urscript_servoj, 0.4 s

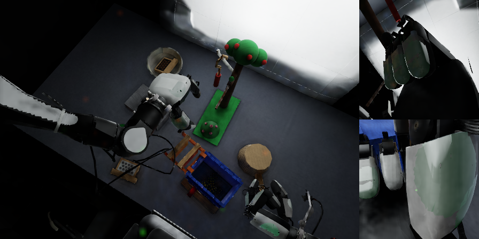R joints -69 -66 76 -53 70 -130, 374 -156 49, 67 31 -68, 43 -90 1, 32, tips 34 100 73, 35 44 78, 22 75 8, 38 73 -4, 53 71 -16. L joints 31 -58 39 103 68 -79, 436 120 144, 33 -70 -63, 94 32 13, 71, tips 23 -121 81, 24 -25 85, 19 -74 16, 36 -73 4, 52 -73 -8. Camera 186 16 740, 32 19 -93, 51 -86 0
servoj([-1.2114, -1.1499, 1.3284, -0.9267, 1.2226, -2.2656]) # right
rq_move(170) # right
set_thumb([0.034, 0.100, 0.073]) # right
set_index([0.035, 0.044, 0.078]) # right
set_middle([0.022, 0.075, 0.008]) # right
set_ring([0.038, 0.073, -0.004]) # right
set_little([0.053, 0.071, -0.016]) # right
servoj([0.5459, -1.0087, 0.6725, 1.7994, 1.1857, -1.3742]) # left
rq_move(64) # left
set_thumb([0.023, -0.121, 0.081]) # left
set_index([0.024, -0.025, 0.085]) # left
set_middle([0.019, -0.074, 0.016]) # left
set_ring([0.036, -0.073, 0.004]) # left
set_little([0.052, -0.073, -0.008]) # left

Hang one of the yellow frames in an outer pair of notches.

servoj([-1.2095, -1.1547, 1.3274, -0.9330, 1.2192, -2.2612]) # right
rq_move(153) # right
set_index([0.035, 0.045, 0.078]) # right
servoj([0.4235, -0.8285, 0.4601, 1.6766, 0.9279, -0.8807]) # left
rq_move(5) # left
set_thumb([0.022, -0.126, 0.081]) # left
set_index([0.023, -0.019, 0.085]) # left
